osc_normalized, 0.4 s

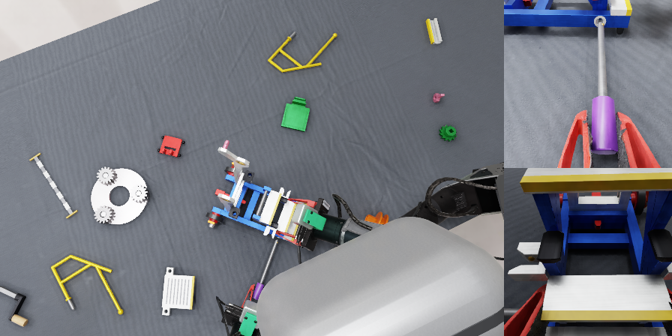R 265 -45 52, 64 59 -50, 68 -74 0, 72. L 143 91 24, 58 -64 -50, -74 -68 0, 16. Camera 217 68 923, 21 -10 -97, -44 -90 0

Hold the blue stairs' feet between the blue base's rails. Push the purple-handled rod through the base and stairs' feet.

[0.001, -0.002, -0.015, 0.019, 0.006, 0.000, 0.31, -0.002, -0.003, 0.000, -0.001, 0.000, 0.000, 1.00]
